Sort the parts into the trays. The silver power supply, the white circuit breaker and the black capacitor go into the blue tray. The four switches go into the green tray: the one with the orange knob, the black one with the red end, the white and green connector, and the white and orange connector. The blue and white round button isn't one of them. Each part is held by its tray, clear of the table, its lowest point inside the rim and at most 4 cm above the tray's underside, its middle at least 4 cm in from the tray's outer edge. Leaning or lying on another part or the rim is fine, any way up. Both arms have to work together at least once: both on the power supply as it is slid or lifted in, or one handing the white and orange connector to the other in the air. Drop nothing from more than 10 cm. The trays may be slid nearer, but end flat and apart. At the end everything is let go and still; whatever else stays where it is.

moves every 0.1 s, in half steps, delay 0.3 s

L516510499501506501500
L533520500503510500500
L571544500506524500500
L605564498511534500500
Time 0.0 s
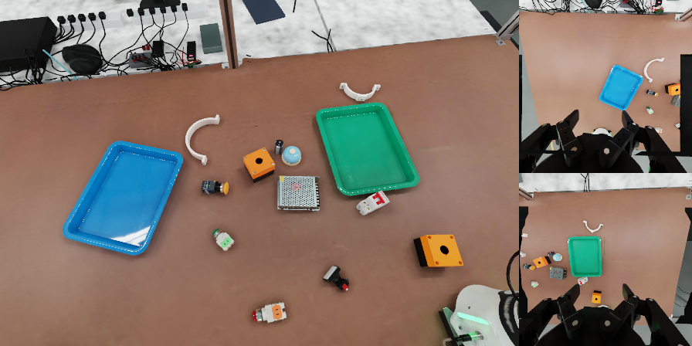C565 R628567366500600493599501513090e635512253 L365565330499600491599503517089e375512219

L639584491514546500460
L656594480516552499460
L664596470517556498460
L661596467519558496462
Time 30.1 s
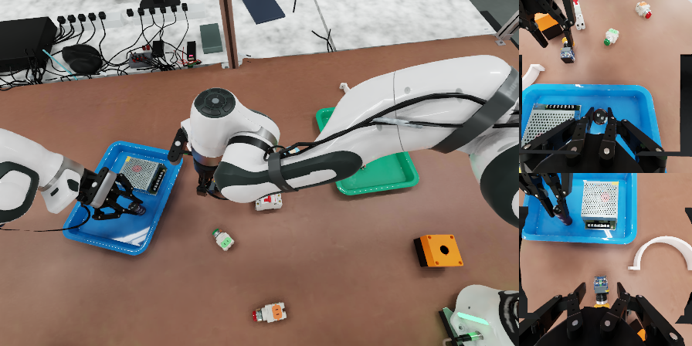C565 R458671323476597504517500599069e579566287 L409673304545589489476500403032e337532240

R504500499
hold
hold
hold
hold
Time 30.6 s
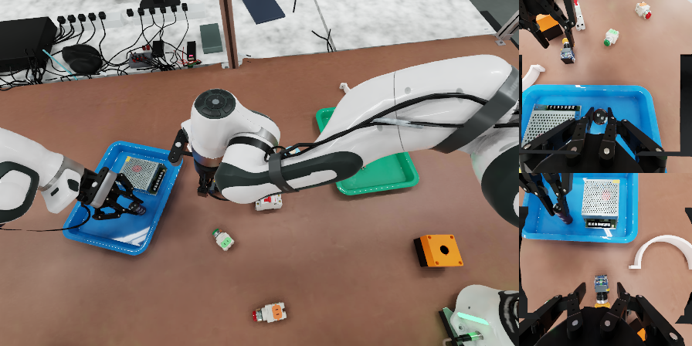C565 R458671323476597504517500599069e580566287 L409673304545589489476500403032e337532240

hold
R499510499500496500500 L499500499501500501519
R496520498500494500500 L500500497501500501519
R492536500500492500500 L500500497501500501519
R487548501500492500500 L500500497500498500511
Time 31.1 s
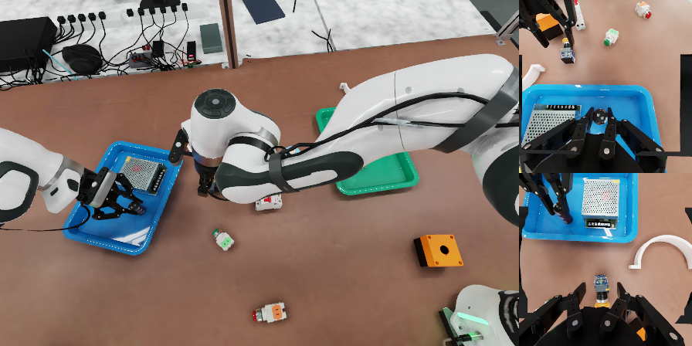C565 R458671323477597504517500599069e580565287 L409673304545589489476500403032e338532240

R484556501499494501500
R480560502
R476554503
R473544506501496504500
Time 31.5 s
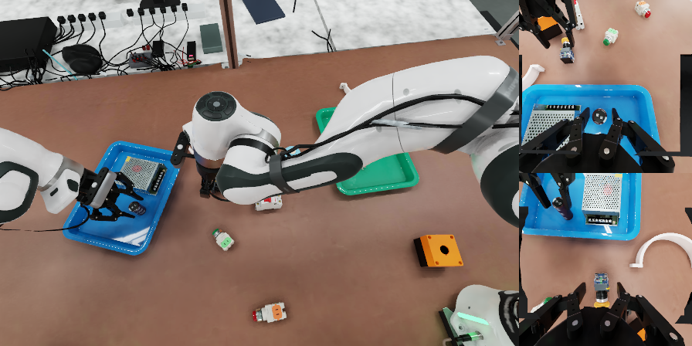C565 R460673323478597503515500599069e579566287 L409673304544589489475500403050e338531240

R474530508503498506460 L503498503
R474520508503498506460 L504498502
R477512508503498506460 L504498502
R481510506501498504460
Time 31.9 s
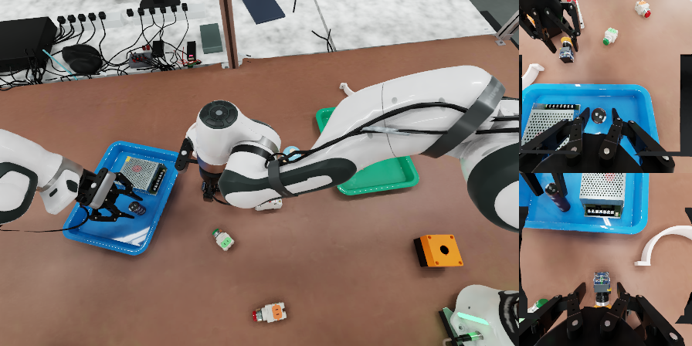C565 R460679322478598502514501599068e579569287 L408673303544589489476500403050e338531239

R484510507501498504462
R486508505503498503462
R487488504501498504462
R489468502
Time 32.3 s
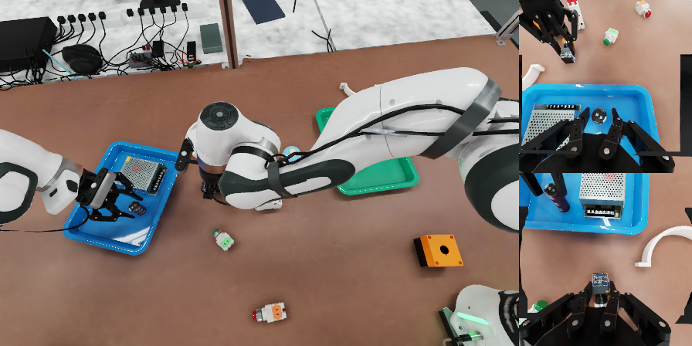C565 R460680322478597502514501599039e578569287 L408673303544589489476500403050e338531239

R510430505 L506482500
R531396504 L508464500
R589390502 L545444502501496507500
R643396498 L575434498502492514500
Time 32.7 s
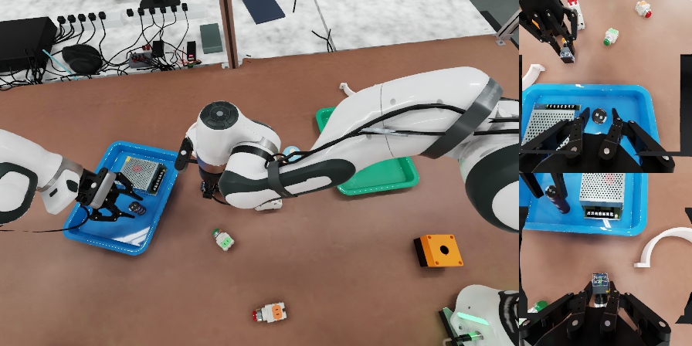C565 R459678322477597503514500599039e579568287 L409672304544589489476500403050e338531239

R690428495 L622442498501488524520
R714456492499494499490 L653454500503484533520
R722480492499494499490 L672472506504482537519
R718490493500494500490 L675478514507482537500
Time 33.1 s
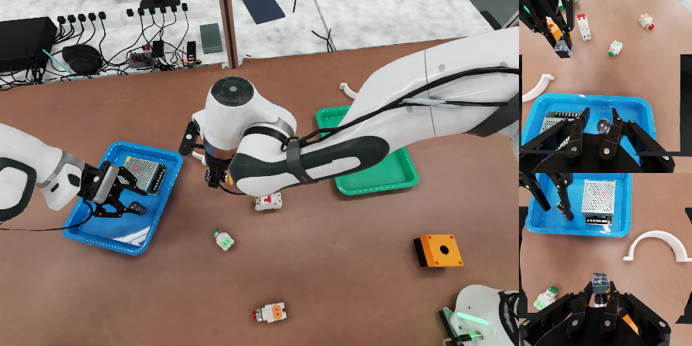C565 R469664325476597503516500599039e588555288 L417665304546589491480501402051e342528237

R648490488501494501490 L624482527509486530500
R636486502503494503490 L619478539509486527500
R574482497503494503490 L572484542508490517500
R592480513503492506490 L596492539504486521500
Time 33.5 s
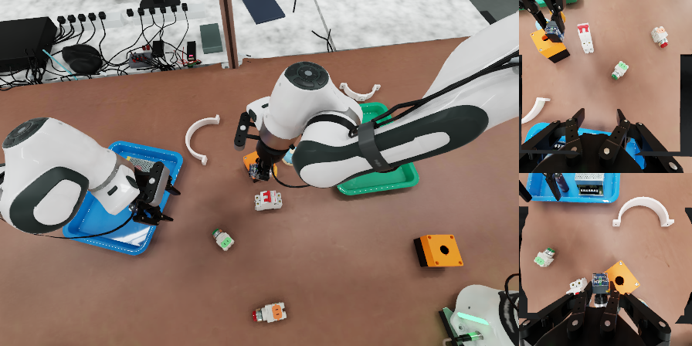C565 R502662328478597502516501599039e606537287 L444661300533594494489497401070e363522240

R612480535503492506490 L625496534501484524500
R642480559503492506490 L663496531499482528500
R657480583504494504490 L693500528498482530500
R657480597505494506490 L701512528495482530500
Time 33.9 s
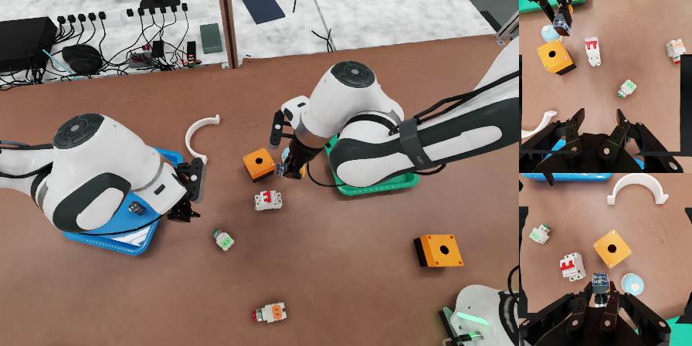C565 R520663329478598502515502599039e617530284 L459658303523597500497501400070e380521240

R644486604505494506490 L677538534492482527500
R632492606505494506490 L651562542491482525500
R611510599505494506490 L600584546492488521500
R592528589503492506490 L561598547494492517500
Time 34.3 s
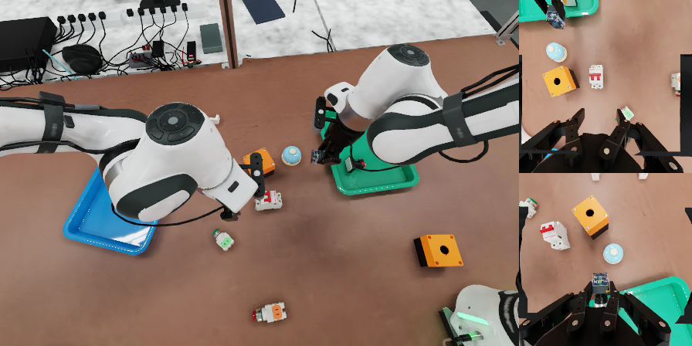C565 R548664341479598501515502599039e629527283 L487651302510599503508502400070e394525243

R553552568501492507490 L524586543497496511500
R521570554501492507490 L503568538498498510500
R487568545503492509490 L492548532501500510500
R469562540503492509490 L489536527502500511500
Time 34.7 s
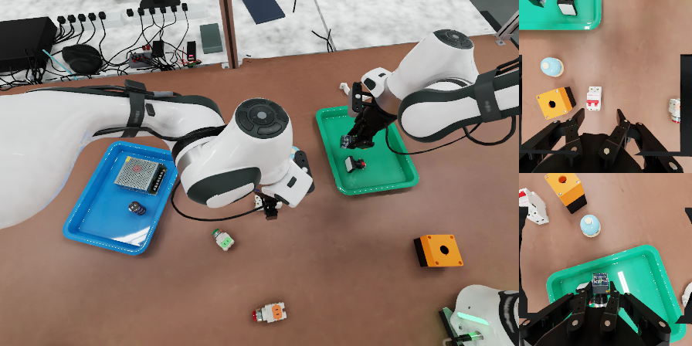C565 R572666354479598503515500599039e639527284 L504656303504600500514499401070e407536251

R459544535504490507490 L488532522502502511500
R459528535505490506490 L487534521502502511500
R462514535507490504490 L494532517501500507500
R466506534507492504490 L500528511
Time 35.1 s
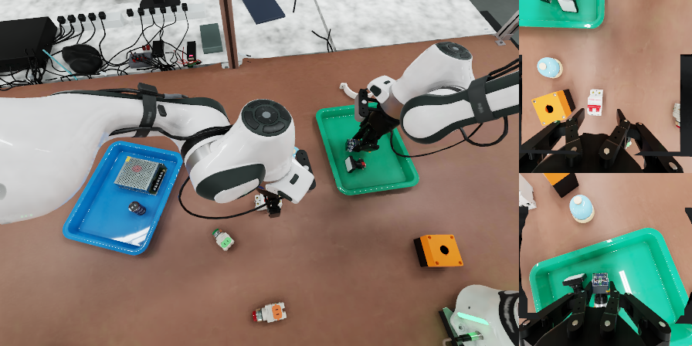C565 R577676356478598501516503599039e641532290 L505659305504600499515498401070e408540253

R468502533507492504490 L503520506
R468502533507492504490 L501508504
R469502531507492504490
R469502531507492504490 L497490500
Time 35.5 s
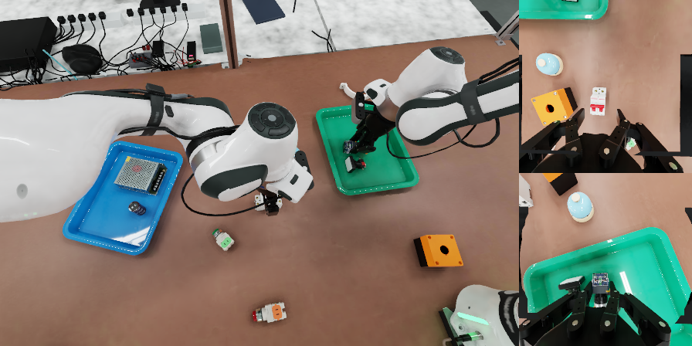C565 R576678357478597500515503599039e641534292 L504663307500600500515500401070e410542254

R471504527506494503490 L497490497
R477504519 L496492496
R485504511 L496494496
R496502504 L496494496
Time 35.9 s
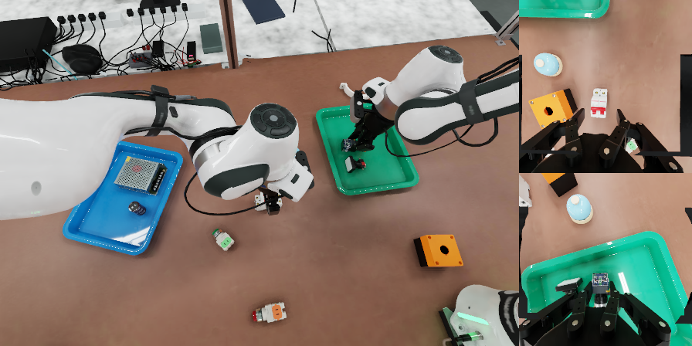C565 R574678359477597502513501599039e641535293 L504664308500600499515499401070e411544255

L496494496
R506498497 L496494496
R506498497 L495494494
R506498497 L495496494
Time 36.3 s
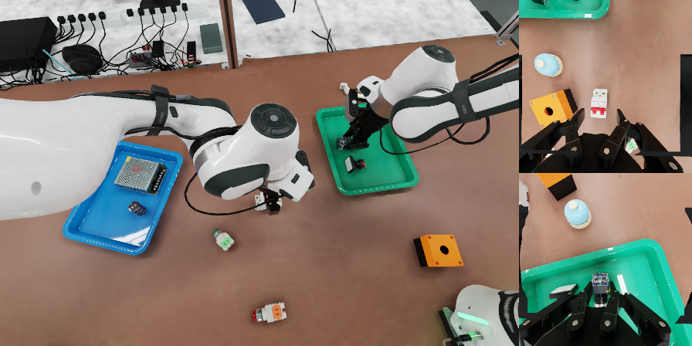C565 R571679361475597502511500599039e641537295 L505664308500600499515499401070e411543255

R504498496 L495498494
R504498496 L495500494
R504498496 L495500494
R504498496 L496500496
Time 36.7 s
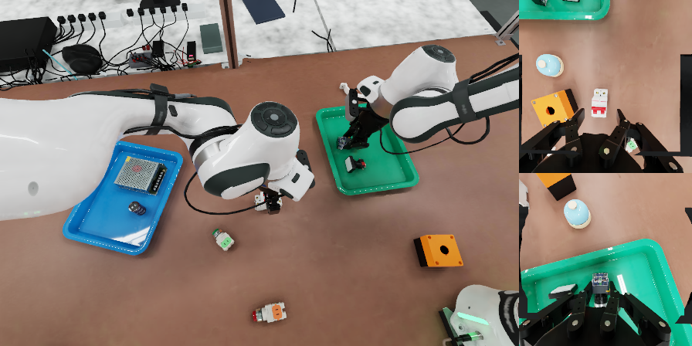C565 R572679361475597503511500599039e641538295 L505663308500600500515500401070e411543255

R504498496
R504498496
R504498496
R504498496
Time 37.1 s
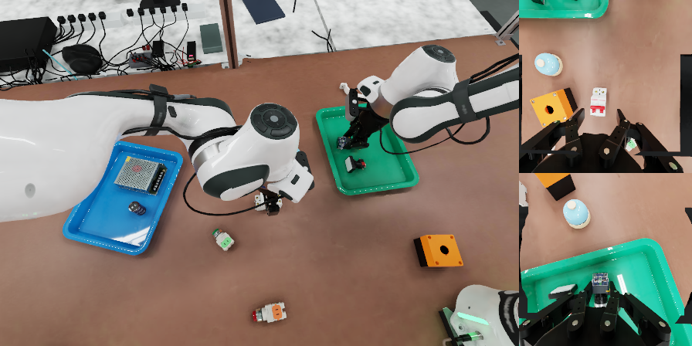C565 R572679361476597503512500599039e641538295 L504663307500600500515500401070e410543255

R504498496
R504498496
R503498494
R503498494
R502498496 L504502499
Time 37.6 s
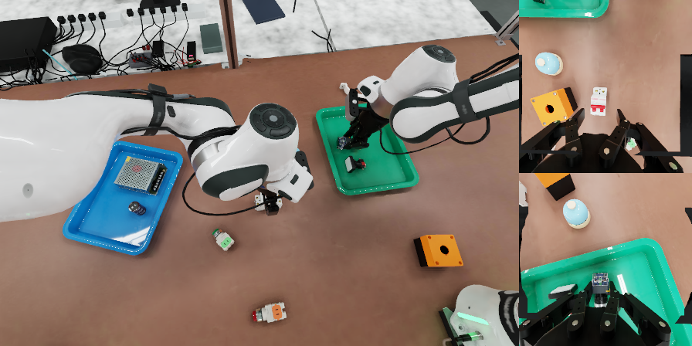C565 R572679361476597503512500599039e641537295 L504663307499600500515500401070e410542255

hold
hold
hold
R497498503
